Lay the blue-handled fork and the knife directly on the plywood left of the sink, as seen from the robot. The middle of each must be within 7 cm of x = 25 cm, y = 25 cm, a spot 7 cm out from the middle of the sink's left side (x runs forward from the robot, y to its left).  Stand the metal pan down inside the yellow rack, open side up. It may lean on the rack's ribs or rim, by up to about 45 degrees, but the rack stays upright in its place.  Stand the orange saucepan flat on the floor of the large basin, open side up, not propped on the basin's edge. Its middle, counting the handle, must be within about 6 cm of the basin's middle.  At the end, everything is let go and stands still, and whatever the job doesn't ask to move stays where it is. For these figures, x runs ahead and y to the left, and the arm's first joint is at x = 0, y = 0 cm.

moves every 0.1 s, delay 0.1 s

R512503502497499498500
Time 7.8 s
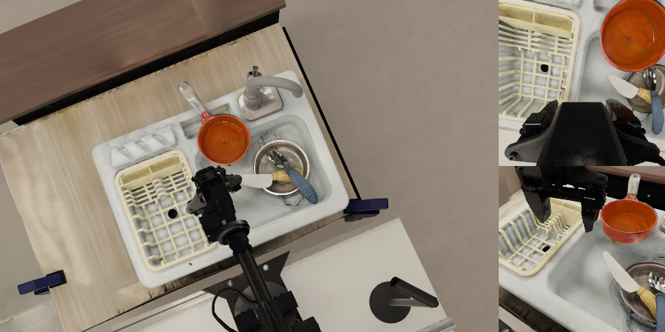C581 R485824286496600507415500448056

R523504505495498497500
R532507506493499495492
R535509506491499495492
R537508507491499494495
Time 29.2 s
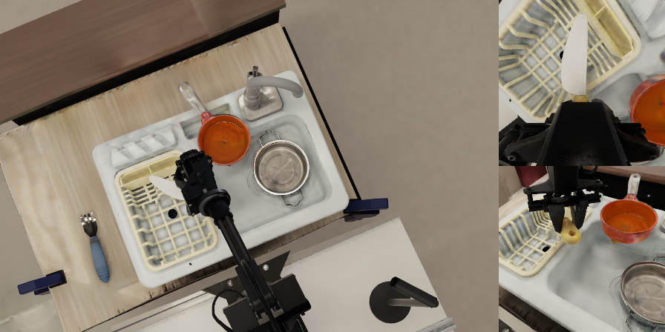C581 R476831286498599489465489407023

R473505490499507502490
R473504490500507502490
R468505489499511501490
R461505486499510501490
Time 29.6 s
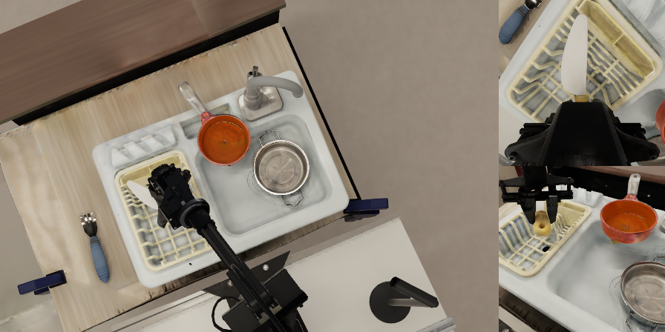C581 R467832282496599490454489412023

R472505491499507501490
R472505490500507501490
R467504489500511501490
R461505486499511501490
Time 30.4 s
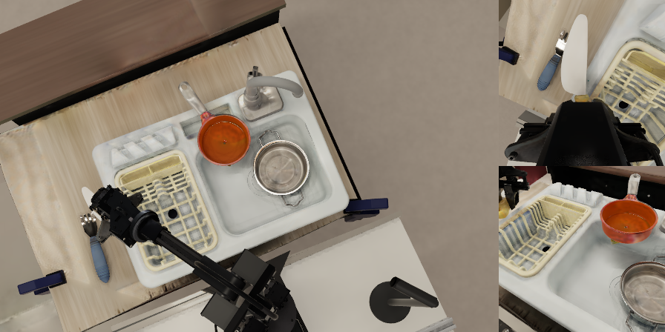C581 R442833275493599492430490429023

R473505489500507501490
R473507490499507501490
R468508489499511501490
R462510486500511501490
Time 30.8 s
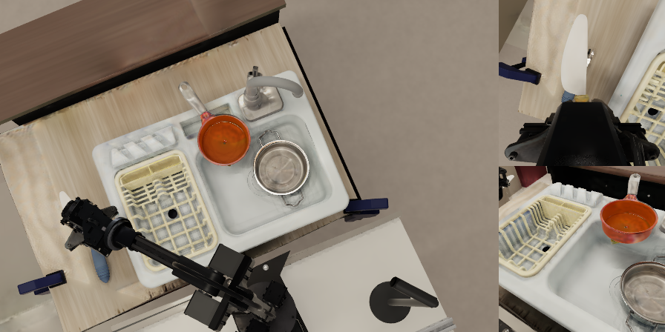C581 R431834271491599492421489440023

R474508489500506501490
R480518492500509500490
R479527493500516500490
R484524494500511500490
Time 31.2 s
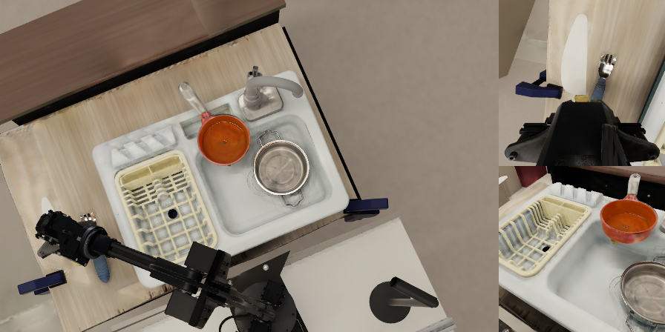C581 R421839268489599494411488455023

R492528494500506500490
R497532499500508500490
R500535499499508499490
R502530498499506499490
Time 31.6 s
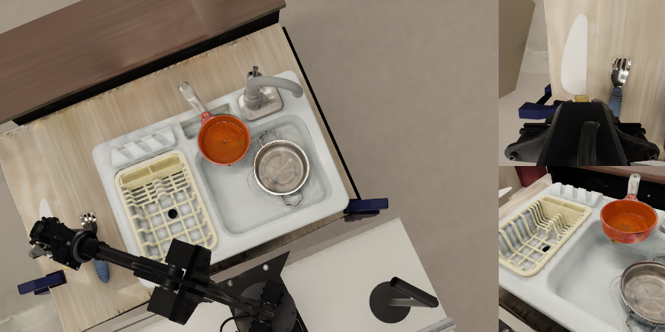C581 R417848267487599496408486464023

R503526498499503498490
R503522498
R503519497
R502516498
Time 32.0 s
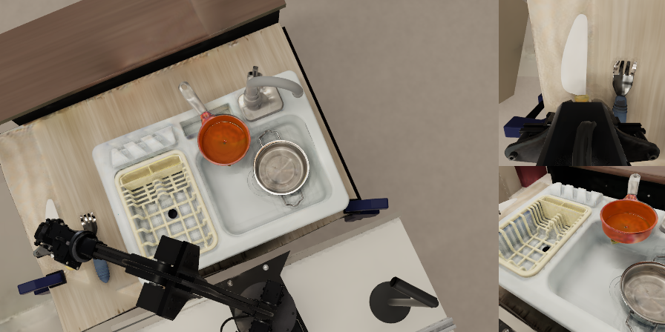C581 R417854267487599496407487466023

R502515498
R503515497
R503515497
R503512497499501499518
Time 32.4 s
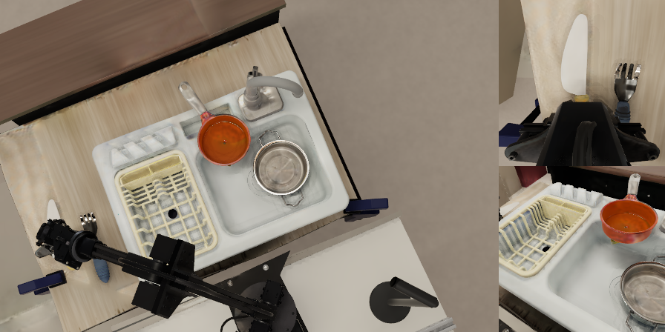C581 R417857268488599497407487466023

R504509497499501499518
R503506497500500500515
R503506498
R502506497
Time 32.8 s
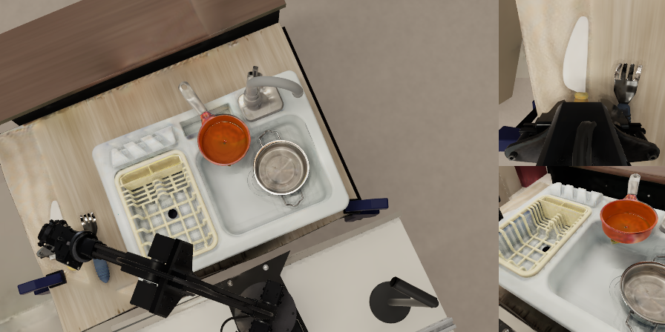C581 R417858268488599497407487466039

R502505497
R502505498
R500502499
R498499500
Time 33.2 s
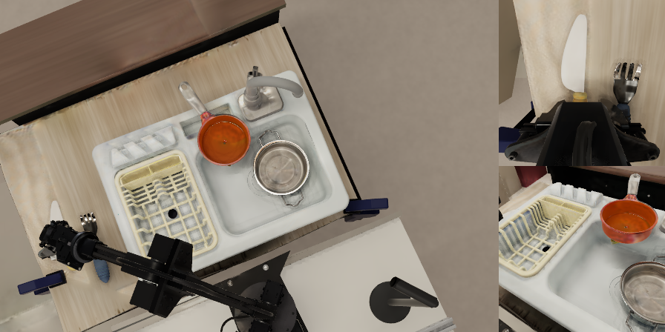C581 R418859267488599497407487466039

R498498500
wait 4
R499489500
R498478500
R498460501
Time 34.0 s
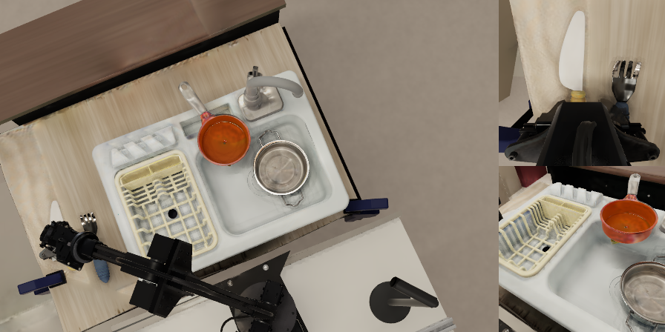C581 R419859266492600495407490466039

R495444501
R504441505501498502500
R515447509502495500500
R527468512502495500500
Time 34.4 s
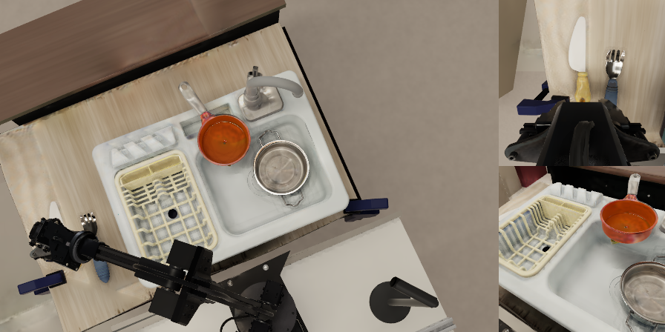C581 R421839266493600493407491463039

R533484516502497501500
R538493517502499499500
R524496511
R523497510501499500495
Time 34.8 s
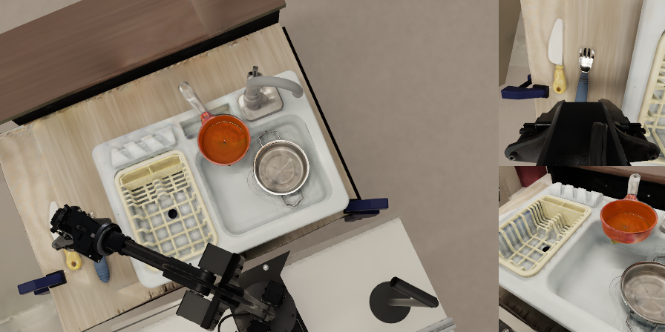C581 R432834271493600495409491460039

R531498512501497500495
R537498515502499500500
R523497511
R523498510501499500500
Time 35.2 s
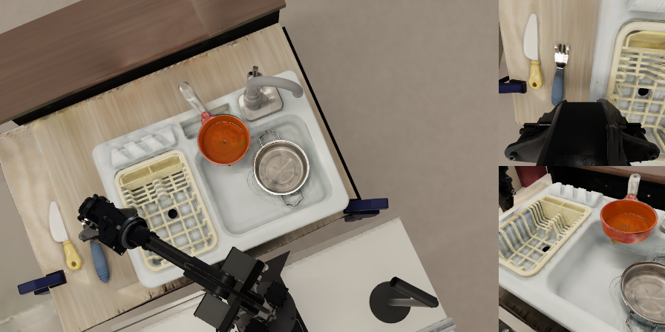C581 R443834274494600494410493458035

R530498513502497500500
R538498515502498500500
R524498511
R524499510502500500500
